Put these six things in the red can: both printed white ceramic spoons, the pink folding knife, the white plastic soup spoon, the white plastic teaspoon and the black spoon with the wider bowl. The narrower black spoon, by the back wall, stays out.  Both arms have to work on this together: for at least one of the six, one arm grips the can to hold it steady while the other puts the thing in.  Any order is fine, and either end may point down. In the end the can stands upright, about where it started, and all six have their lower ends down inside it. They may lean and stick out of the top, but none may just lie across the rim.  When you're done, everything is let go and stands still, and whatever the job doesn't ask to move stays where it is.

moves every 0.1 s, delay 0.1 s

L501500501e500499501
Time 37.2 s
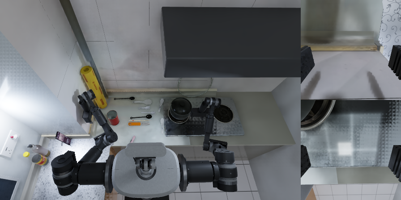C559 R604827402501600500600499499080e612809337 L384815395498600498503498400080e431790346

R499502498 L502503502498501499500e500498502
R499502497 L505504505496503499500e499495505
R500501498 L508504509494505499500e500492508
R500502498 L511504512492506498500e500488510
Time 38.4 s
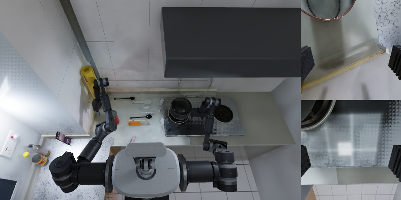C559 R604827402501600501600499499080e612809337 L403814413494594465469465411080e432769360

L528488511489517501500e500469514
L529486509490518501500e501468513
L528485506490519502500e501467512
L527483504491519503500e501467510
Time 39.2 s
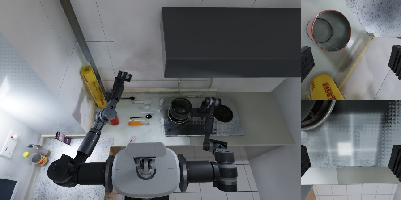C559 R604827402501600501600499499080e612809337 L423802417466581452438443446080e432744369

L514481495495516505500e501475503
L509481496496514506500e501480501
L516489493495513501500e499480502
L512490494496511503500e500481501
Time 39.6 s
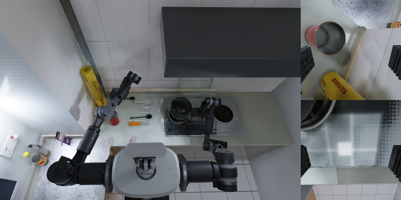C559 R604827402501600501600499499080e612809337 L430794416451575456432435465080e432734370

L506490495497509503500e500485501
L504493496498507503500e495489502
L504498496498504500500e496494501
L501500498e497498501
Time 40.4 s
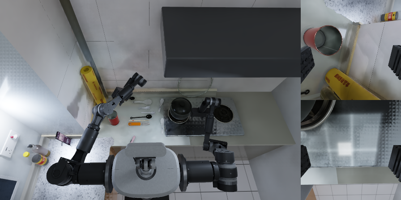C559 R604827402501600501600499499080e612809337 L433790414443572460432431475080e432728370

hold
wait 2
L505517493496504496500e497507501
L520559475485513487500e490526502
L539601447473523475500e486551500
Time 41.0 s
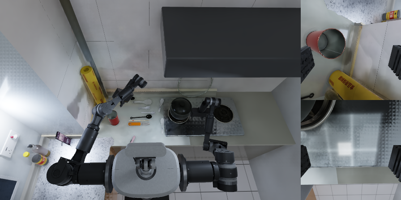C559 R604827402501600501600499499080e612809337 L436800411446573459424437488080e430734370

L557619419468527465500e478566496
L567606403469526460500e474569492
L562575408475520463500e476562488
L542540437484511475500e484541490
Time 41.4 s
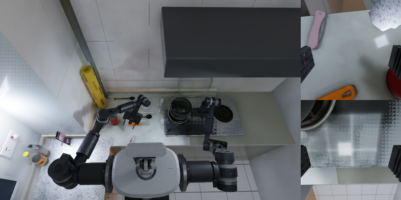C559 R604827402501600501600499499080e612809337 L459839381465577447408482533080e424753369

L517515473494504490500e493518495
L503503494
hold
hold
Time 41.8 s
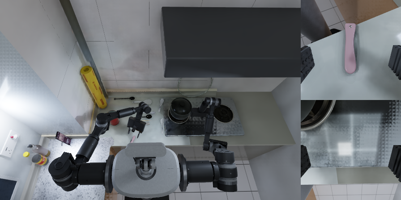C559 R604827402501600501600499499080e612809337 L467846370473577442409499541080e420762367

hold
hold
L500504499500500500460
L500508499500500500460
L500509498499500500471
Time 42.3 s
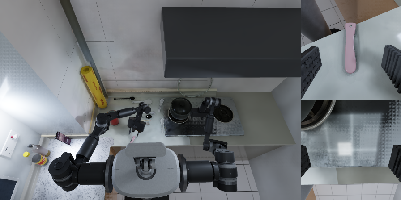C559 R604827402501600501600499499080e612809337 L467846370474577442409499541055e420763367

L500509498499499500490
L500509498500499500494
L500508498
L500506499
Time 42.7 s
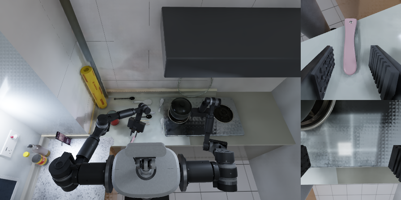C559 R604827402501600501600499499080e612809337 L467850370475577441408500539037e421765365

L500506499
L500505499
L500505499
L500505499
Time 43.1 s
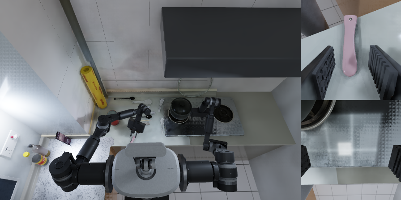C559 R604827402501600501600499499080e612809337 L467852370475577441408500539036e422766365

L501504499
L501503499
L500503499
L500503499
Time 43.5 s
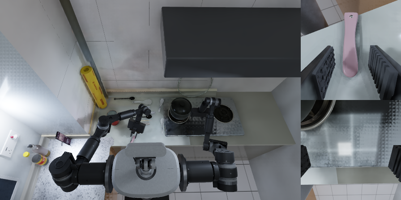C559 R604827402501600501600499499080e612809337 L467854369474577441408500540036e422767364

L500503499
L500503499
L500502499
L500502499
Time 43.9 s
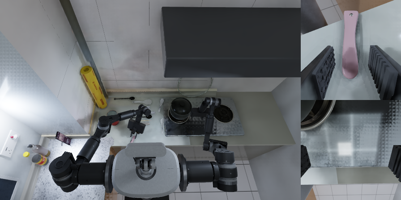C559 R604827402501600501600499499080e612809337 L467855369475577441408500539036e423768364

L500502500
L500503500
L501503499
L501502499
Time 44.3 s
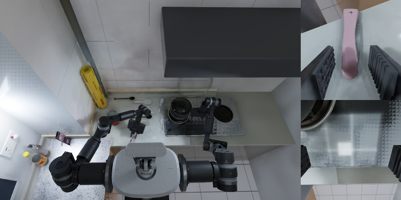C559 R604827402501600501600499499080e612809337 L467856369475577441408500539036e423768363

L500502499
L500502499
hold
hold
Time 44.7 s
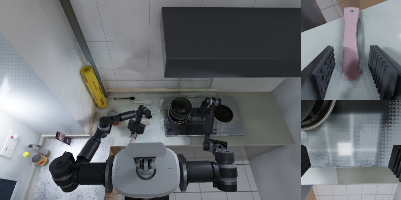C559 R604827402501600501600499499080e612809337 L467857369474577441408500539036e423769363

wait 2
L500501500
L500502500
L500503500
L500503500
L500502500
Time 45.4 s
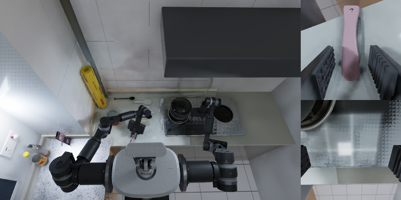C559 R604827402501600501600499499080e612809337 L467858369474577441408500540036e424769363

L500502500
L500503500
L500503500
L500502500
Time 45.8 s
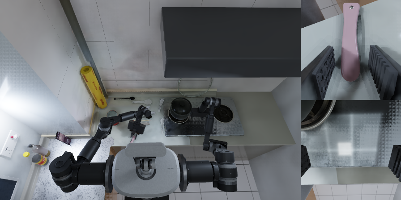C559 R604827402501600501600499499080e612809337 L467859369474577441408500540036e425770362

L500502500
L500503500
L500503500
L501502499
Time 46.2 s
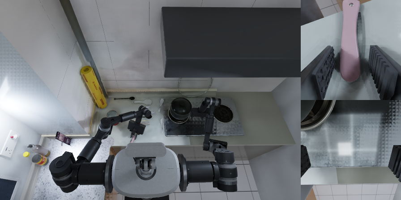C559 R604827402501600501600499499080e612809337 L466859369474577441408500540036e425770362

L500500500
L500500500
L500500500
L500499500
L499498500
hold
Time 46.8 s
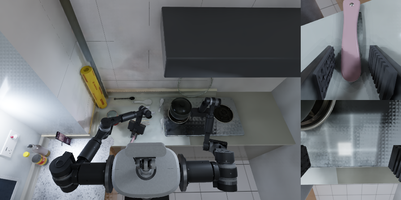C559 R604827402501600501600499499080e612809337 L467859369474577441408500540035e425770362

hold
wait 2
L500501499
L500502500
L500501500500500500465
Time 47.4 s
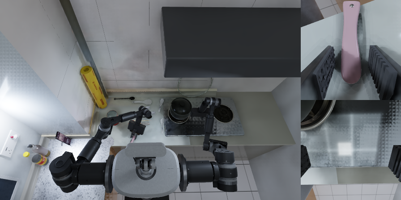C559 R604827402501600501600499499080e612809337 L467859369474577441408500540035e425770362

L501501499500500500465
L500500499500500500481
L500500500500500500481
L500500500500500500481
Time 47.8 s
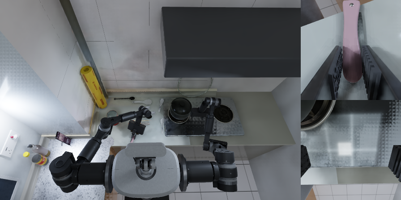C559 R604827402501600501600499499080e612809337 L467859369474577441408500540020e425770362

L501494500
L500487500
L499472501
L499460501
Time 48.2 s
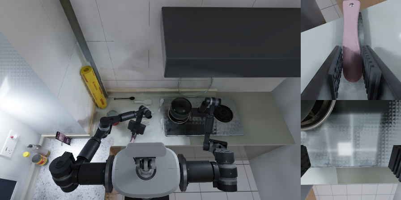C559 R604827402501600501600499499080e612809337 L467854368474577441408499540020e423768364

L499474503
L499492503
hold
hold
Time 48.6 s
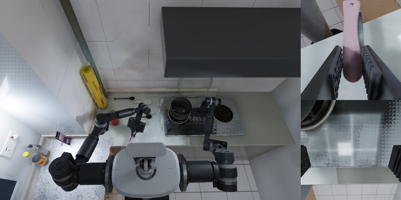C559 R604827402501600501600499499080e612809337 L467847369474577441408500540020e418764367

hold
L499500500e499501500
L496498502502500502490e497502500
L493495504505499505490e494503500
L490492507507498506490e491505500
L488490511509497507490e488507500
L486487515512495508490e486508499
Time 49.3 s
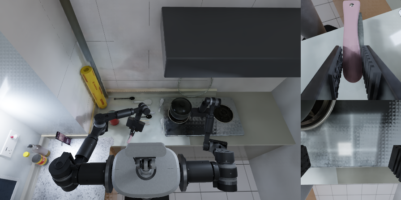C559 R604827402501600501600499499080e612809337 L463844371469579448408488537020e415765367

L485484520516493508490e483509499
L484481525519491508490e481511498
L483477529522488507490e480512497
L481473533524485505490e478512497
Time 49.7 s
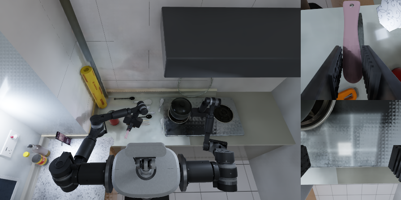C559 R604827402501600501600499499080e612809337 L456837381463586465407468520020e408769366

L478469535526481504490e477512496
L475466536527478503490e478513495
L472463535528476501490e478513494
L468461533528473499490e478512494
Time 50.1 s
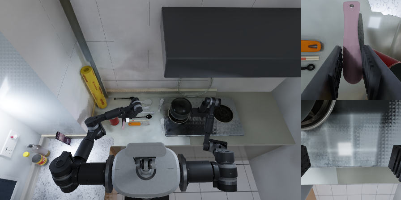C559 R604827402501600501600499499080e612809337 L446823397462592491411461476020e400774364

L465461529526472498490e479512494
L463462523524473497490e481511494
L464466518522474496490e483510494
L465470513519476496490e486509494
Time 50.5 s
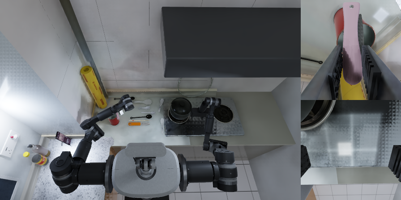C559 R604827402501600501600499499080e612809337 L431806408463592512430481431020e392778362

L470476508514480496490e489507495
L477483505510486497490e492505496
L486490503506492499490e495503498
L495497500502497499490e498501499
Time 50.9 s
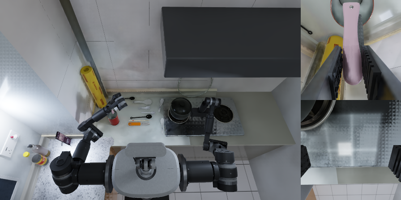C559 R604827402501600501600499499080e612809337 L420797411463591521450499413020e388781360

hold
hold
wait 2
L501511502e501507495
L502541504500499499490e502524482
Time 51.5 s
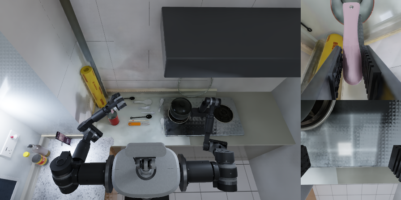C559 R604827402501600501600499499080e612809337 L419797412463591521451500413020e388783358

L502573503e504542467
L500591497e505550456
L498586490e504545456
L497560489498500502490e503530468
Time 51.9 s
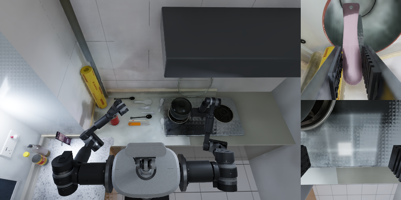C559 R604827402501600501600499499080e612809337 L419825414464591522452502412020e389796348

L498527492e502513485
L500507497
hold
hold
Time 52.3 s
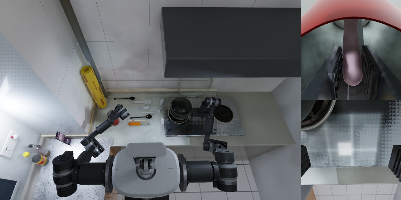C559 R604827402501600501600499499080e612809337 L418836411462590520452500412020e390803340

hold
L501499500500500499514
L501500500500500500509
hold
hold
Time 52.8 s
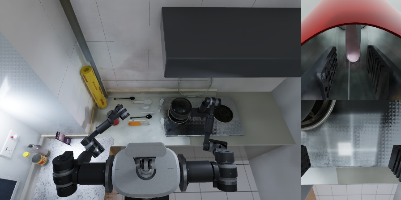C559 R604827402501600501600499499080e612809337 L419836411463591520452500412030e390803341

hold
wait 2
L500493500
L500486500
L500468501
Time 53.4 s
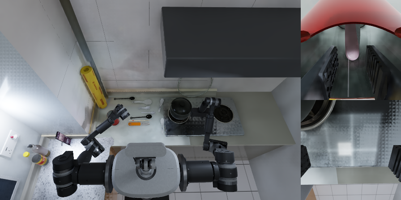C559 R604827402501600501600499499080e612809337 L418834411462590520452500412029e390802342

L500453501
L502447503
L502447503
L502468502
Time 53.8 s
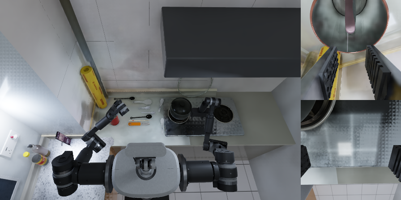C559 R604827402501600501600499499080e612809337 L418816411462590520452499412029e392797347

L502489502
hold
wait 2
L502502501500501499500e499500500
L509506505500502498500e499498502
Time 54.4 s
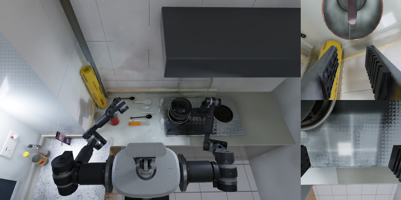C559 R604827402501600501600499499080e612809337 L419811411463590521452500412029e393794350

L519512509499503496500e500495504
L528518511498504494500e500492507
L534523512497504493500e500490509
L539528511496504491500e500488510
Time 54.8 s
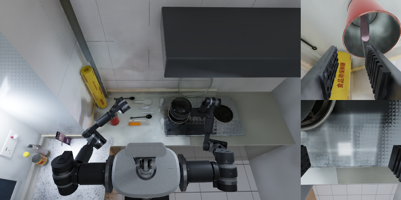C559 R604827402501600501600499499080e612809337 L431819416473594520447503415029e393791353

L544532509495503489500e500486511
L545535506494500488500e500485512
L544535504493497487500e500483512
L543534503492493485500e500482513
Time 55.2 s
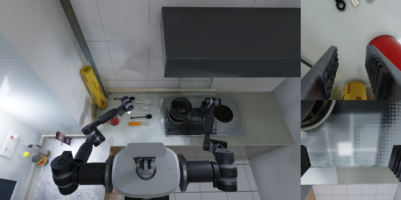C559 R604827402501600501600499499080e612809337 L449832418490599513446506416029e393786357

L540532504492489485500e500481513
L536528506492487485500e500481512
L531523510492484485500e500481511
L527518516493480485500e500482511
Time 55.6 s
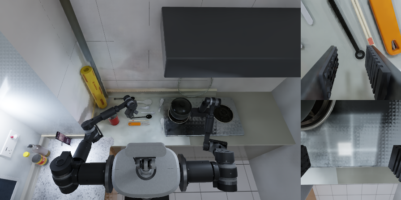C559 R604827402501600501600499499080e612809337 L468845419514599501463506407029e394778362

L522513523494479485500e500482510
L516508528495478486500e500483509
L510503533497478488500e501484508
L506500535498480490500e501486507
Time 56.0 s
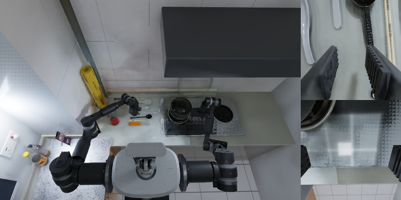C559 R604827402501600501600499499080e612809337 L478850429537593501495503400029e394772365

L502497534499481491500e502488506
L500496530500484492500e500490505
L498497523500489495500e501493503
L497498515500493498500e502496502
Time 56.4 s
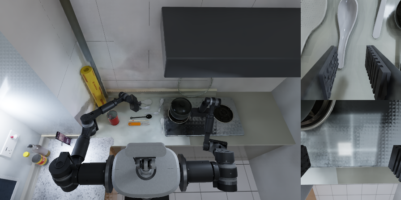C559 R604827402501600501600499499080e612809337 L480849442548587510521500402029e394767368

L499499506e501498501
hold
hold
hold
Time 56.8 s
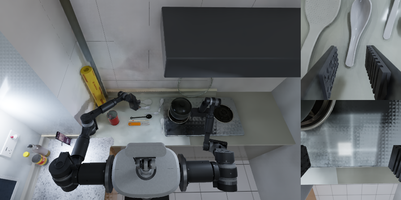C559 R604827402501600501600499499080e612809337 L479849444548587513525500403029e394766368

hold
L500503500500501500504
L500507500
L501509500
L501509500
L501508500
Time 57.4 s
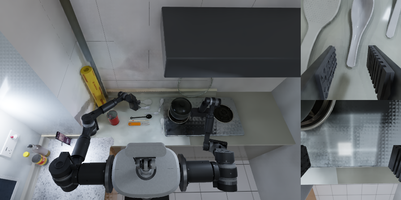C559 R604827402501600501600499499080e612809337 L478851445548587513524501403033e396767368

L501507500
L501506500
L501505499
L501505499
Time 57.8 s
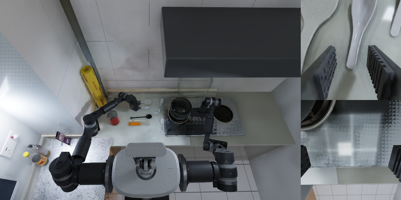C559 R604827402501600501600499499080e612809337 L479854445548587512524500403033e398769367

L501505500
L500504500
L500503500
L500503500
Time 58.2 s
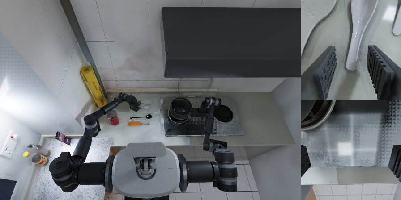C559 R604827402501600501600499499080e612809337 L479855445548587512524501403033e399769367

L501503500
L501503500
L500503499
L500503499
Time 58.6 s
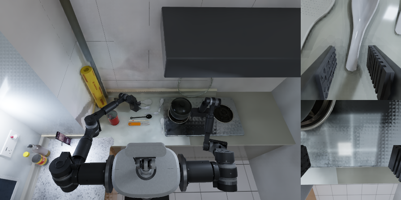C559 R604827402501600501600499499080e612809337 L479857445548587512524501403033e400770366

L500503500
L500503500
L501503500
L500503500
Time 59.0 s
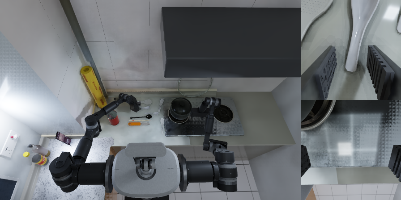C559 R604827402501600501600499499080e612809337 L479858445548587512524501403033e400770366

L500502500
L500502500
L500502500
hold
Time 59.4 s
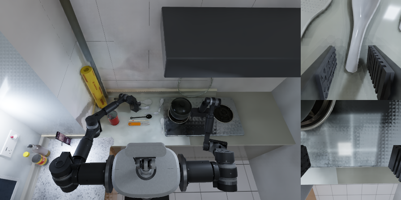C559 R604827402501600501600499499080e612809337 L479858445548587512524501403033e401771366

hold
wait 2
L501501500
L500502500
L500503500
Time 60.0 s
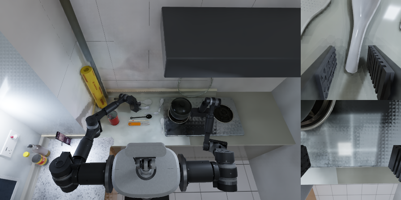C559 R604827402501600501600499499080e612809337 L479859445548587512524501403033e402771366

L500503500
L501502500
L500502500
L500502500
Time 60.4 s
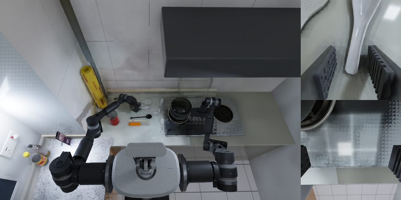C559 R604827402501600501600499499080e612809337 L479860445548587512524501403033e403771366

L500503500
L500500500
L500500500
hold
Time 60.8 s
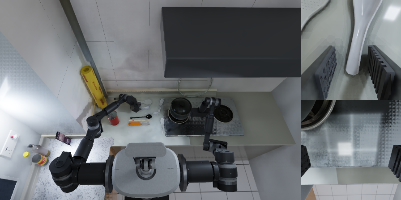C559 R604827402501600501600499499080e612809337 L479860445548587512524500403033e403771365

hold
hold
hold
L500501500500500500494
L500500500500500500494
